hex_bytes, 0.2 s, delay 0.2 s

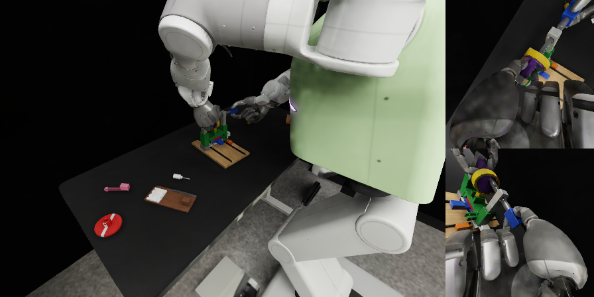R 45 412 896, -99 2 -12, -2 -100 -1, 20, tips -43 -82 195, -42 -110 196, -24 -79 96, -4 -83 91, 16 -88 80. L -61 413 806, 20 51 84, 48 69 -54, 17, tips -41 81 194, -42 107 195, -25 76 99, -5 79 94, 14 82 85. Camera 564, 0 57 82, 100 0 0

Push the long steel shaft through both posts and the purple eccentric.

81A809821800800800FFF800800800800800800800800800800800800800800800800800800800800800FFF800800800800800800800800800800800800800800800
